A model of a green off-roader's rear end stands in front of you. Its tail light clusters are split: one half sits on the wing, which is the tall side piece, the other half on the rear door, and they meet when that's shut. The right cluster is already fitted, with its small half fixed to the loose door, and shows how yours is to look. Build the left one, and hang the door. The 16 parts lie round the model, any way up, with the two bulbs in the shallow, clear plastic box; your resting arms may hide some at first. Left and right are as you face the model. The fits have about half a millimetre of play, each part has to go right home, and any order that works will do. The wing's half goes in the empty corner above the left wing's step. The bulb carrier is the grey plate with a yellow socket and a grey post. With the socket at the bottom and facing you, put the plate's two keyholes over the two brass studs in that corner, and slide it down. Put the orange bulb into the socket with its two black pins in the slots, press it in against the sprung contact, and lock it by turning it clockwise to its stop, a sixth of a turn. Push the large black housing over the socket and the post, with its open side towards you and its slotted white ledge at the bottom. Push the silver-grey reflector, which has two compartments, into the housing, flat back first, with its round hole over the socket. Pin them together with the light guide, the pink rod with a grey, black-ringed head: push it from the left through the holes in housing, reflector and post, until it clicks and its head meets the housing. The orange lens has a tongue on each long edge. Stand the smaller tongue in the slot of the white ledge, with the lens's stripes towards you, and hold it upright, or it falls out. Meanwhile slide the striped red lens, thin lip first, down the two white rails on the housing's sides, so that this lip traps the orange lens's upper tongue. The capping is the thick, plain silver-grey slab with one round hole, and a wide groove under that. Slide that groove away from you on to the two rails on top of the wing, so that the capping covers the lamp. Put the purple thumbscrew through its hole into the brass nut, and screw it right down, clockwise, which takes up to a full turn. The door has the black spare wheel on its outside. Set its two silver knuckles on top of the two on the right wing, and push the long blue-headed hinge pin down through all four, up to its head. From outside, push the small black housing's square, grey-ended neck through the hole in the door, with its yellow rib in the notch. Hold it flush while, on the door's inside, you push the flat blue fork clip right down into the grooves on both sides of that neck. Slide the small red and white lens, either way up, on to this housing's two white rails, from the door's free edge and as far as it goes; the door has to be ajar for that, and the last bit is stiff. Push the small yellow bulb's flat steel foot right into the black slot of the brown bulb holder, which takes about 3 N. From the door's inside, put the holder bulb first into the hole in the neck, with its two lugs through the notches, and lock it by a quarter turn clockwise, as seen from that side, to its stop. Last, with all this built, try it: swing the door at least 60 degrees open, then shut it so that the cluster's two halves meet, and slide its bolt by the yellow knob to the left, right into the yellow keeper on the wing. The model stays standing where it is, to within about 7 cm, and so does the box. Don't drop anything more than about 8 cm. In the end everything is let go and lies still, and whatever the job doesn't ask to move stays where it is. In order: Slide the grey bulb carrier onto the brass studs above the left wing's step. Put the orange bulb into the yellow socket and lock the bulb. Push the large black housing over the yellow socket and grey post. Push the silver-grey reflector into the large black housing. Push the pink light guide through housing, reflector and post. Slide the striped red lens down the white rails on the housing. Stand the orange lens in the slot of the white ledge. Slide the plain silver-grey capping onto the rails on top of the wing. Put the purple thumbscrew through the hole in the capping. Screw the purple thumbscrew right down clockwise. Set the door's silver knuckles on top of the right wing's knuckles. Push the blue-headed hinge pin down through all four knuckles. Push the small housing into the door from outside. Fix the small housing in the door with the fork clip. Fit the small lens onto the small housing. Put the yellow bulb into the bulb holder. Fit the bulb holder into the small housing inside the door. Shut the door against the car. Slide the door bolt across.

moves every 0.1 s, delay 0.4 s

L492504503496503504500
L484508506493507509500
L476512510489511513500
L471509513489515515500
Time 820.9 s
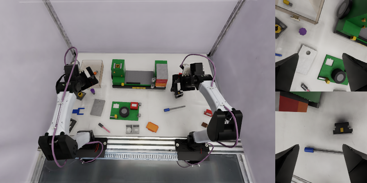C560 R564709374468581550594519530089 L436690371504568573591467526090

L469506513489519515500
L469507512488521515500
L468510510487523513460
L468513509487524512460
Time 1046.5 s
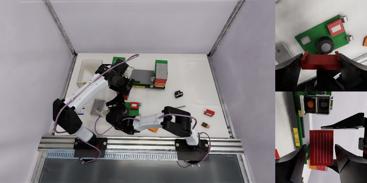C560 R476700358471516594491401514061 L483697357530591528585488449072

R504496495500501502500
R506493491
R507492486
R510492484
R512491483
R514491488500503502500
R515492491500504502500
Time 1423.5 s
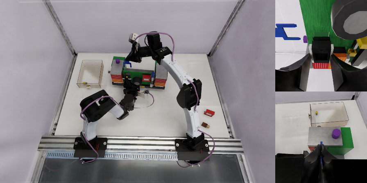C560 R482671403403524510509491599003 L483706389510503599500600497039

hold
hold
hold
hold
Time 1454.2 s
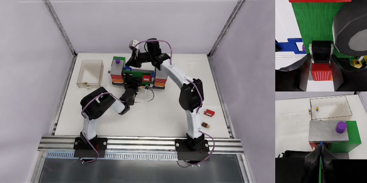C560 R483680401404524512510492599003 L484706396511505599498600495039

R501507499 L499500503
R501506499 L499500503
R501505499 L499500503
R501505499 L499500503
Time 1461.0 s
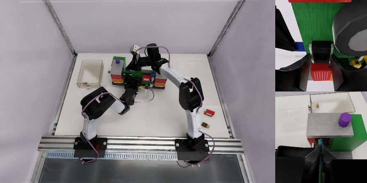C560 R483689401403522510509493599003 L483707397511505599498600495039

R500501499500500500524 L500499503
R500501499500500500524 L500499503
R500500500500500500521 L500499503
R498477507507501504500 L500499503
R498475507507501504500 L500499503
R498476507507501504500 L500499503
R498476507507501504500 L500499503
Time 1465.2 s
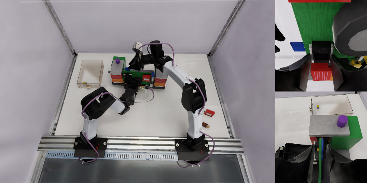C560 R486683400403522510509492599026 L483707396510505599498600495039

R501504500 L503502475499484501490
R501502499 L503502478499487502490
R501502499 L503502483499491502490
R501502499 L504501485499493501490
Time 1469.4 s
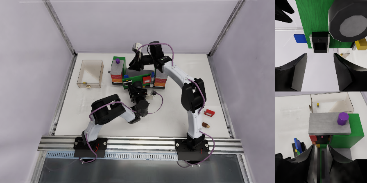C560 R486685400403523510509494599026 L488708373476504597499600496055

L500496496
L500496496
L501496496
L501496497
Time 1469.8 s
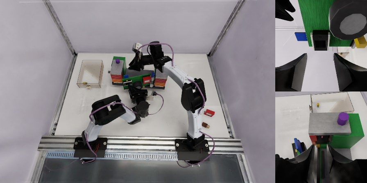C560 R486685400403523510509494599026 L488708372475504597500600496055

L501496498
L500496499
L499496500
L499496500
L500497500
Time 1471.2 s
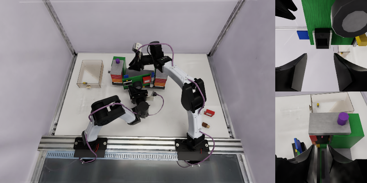C560 R486685400403524510509494599028 L488707371475504597499600496055

R549465504507505496500
R549463501509505496500
R549464500510506496500
R551469500510507495500
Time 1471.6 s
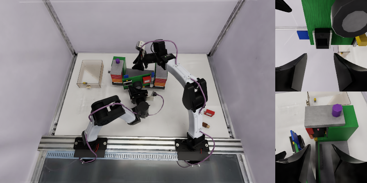C560 R496685404406529515514497599042 L488707371475504597499600496055

R553478499509508493500
R553489497506508492500
R553498495505508490500
R553501494504508490500
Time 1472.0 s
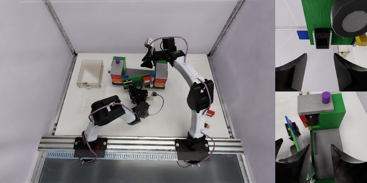C560 R508681406408532520519493598042 L488707371475504597499600496055

R552502493504507490500
R552501490505507490500
R552501489505507489500
R551502487505507489500
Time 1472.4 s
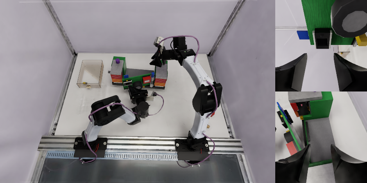C560 R524680407413538530527487595042 L488707371475504597499600496055

R550502486504506489500
R549504484504506489500
R549505483503506488500
R548507481502505488500
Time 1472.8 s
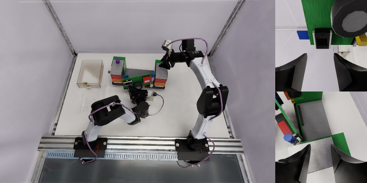C560 R537684406418545536533484593042 L488707371475504597499600496055

R547506480502505488500
R547507479502505488500
R546509477501504488500
R546508476500504488500
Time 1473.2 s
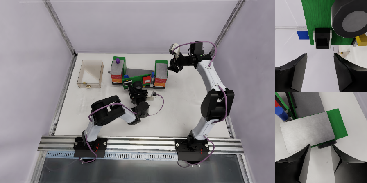C560 R553688403427553543538479590042 L488707371475504597499600496055

R544508476500504488500
R544509473499503488500
R543510471498503488500
R542509470498502488500
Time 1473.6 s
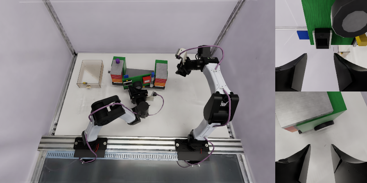C560 R566693398435561546540475588042 L488707371475504597499600496055

R541510468497502488500
R540511467496501488500
R539511466496501488500
R538511464495501488500
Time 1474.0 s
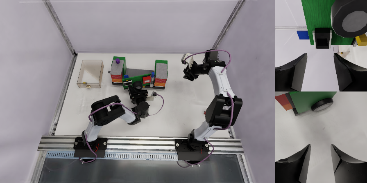C560 R578697393443567548542474587042 L488707371475504597499600496055

R537511462494500488500
R536510462493500489500
R535510461492499489500
R534511459491499490500
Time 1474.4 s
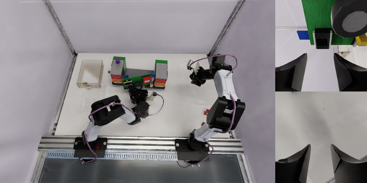C560 R590702386452574546542473587042 L488706371475504597499600496055

R532511458491498490500
R531510455490498491500
R530509454489497491500
R528508453489497492500
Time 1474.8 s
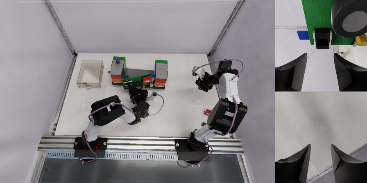C560 R603707376462583542541475588042 L488706371475504597499600496055

R525509451488496493500
R523509449487495494500
R520508450487494495500
R515507453487494497500
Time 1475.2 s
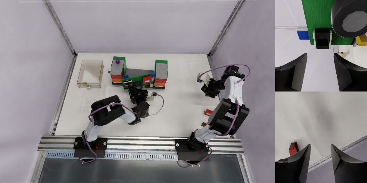C560 R612711367468588536540478589042 L488706371475504597499600496055

R509507458489494498500
R505506463490495499500
R502505467491495500500
R500501474493497500500
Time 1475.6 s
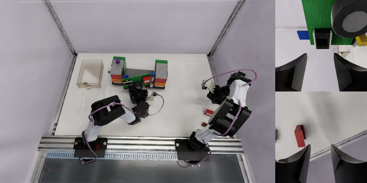C560 R622715354474593525537486592042 L488706371475504597499600496055

R499501477494497501500
R497501479495498501500
R497502480495498501500
R496503480495498501500
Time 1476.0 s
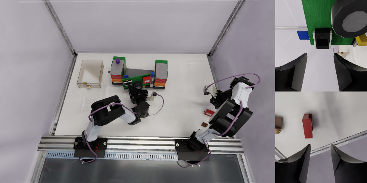C560 R625717347475595518533491594042 L488706371475504597499600496055

R497502481495498501500
R497502481496499501500
R498500484497499501500
R497499486497499501500
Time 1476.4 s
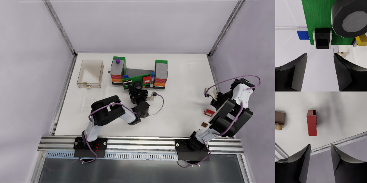C560 R626719345475596515532493595042 L488706371475504597500600496055

R497496490
R496496491
R496496491
R496496491
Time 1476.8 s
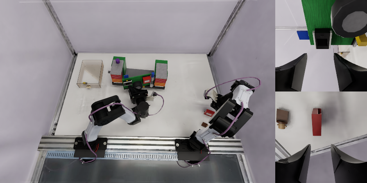C560 R626721342475596512531496595042 L488707371475504597499600496055

R496496491
R496497492
R496499494
R497501497
R499501499
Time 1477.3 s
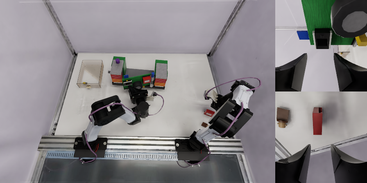C560 R626720341476596512530496595042 L488707371475504597499600496055

R500501500
hold
hold
R499509502501501500500
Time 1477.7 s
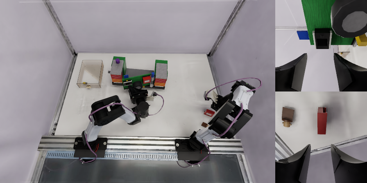C560 R625719339475596511530498595042 L488707371475504597499600496055

R498516503
R498520504501502500500
R500518508503503498500
R503515512504503498500
R503513512503503498500
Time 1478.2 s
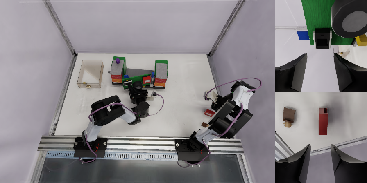C560 R623721338473596509530500595042 L488707371475504597499600496055

R503511512503503498500
R501511511503502499500
R500513509
R500513509
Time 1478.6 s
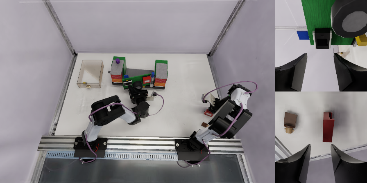C560 R623726337473596509531500595042 L488707371475504597499600496055

R500510509
R500508509
R500506509
R500505508
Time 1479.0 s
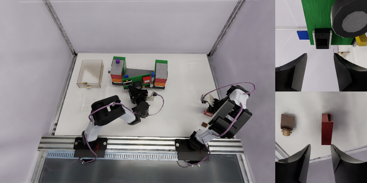C560 R623728338474596510532499595042 L488707371475504597499600496055

R500505507
R499505507
R499505506
R499503505
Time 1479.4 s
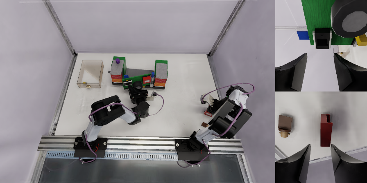C560 R623729338475596511532498595042 L488707371475504597499600496055

R499501503
R499500502
hold
hold
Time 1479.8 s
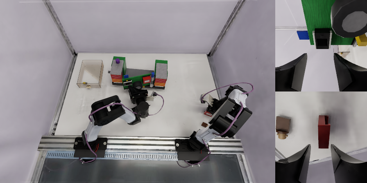C560 R623730339475596511532498595042 L488707371475504597499600496055

R499500500500500500460
R500500500500500500460
R500500500499500500470
R500500500499500500481
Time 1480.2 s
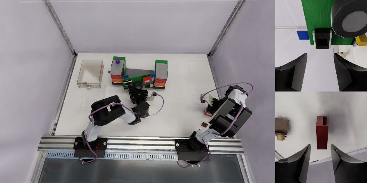C560 R623730340475596512533497594042 L488707371475504597499600496055

R500500500499500500481
R500500500499500500481
hold
hold
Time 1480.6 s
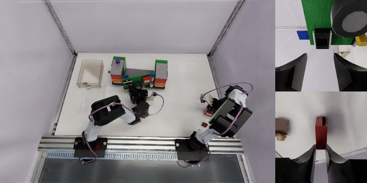C560 R623730340475596512534497594020 L488707371475504597499600496055

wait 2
L505495496500502495500
L510490493501504490500
L516483488501508484509
L519474486502510477509
R497491503502499499490 L519469485502511473508
R494482507504499498490 L519471485501512472500
R483476515509499497490 L517478485499512474500
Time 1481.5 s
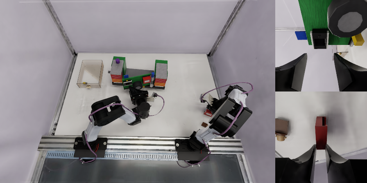C560 R623730340474596512534497594020 L491708370478505597502600495056

R476470522514500496490 L516482484497511476500
R477470522516501496490 L512486488497509480500
R471475522519501498490 L510486488496508481500
R466484520519501500490 L508487487496508481500
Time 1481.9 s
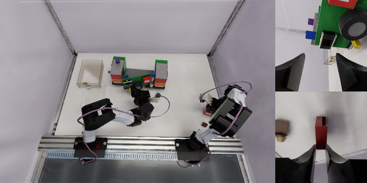C560 R622730341474596511532497595020 L496701365488507599523597496064

R465488520518501501490 L507487487496507482500
R462486524521500503490 L507484485496507480500
R463484526523500504490 L506483484495507480500
R464486524523500505490 L505485485494507481500
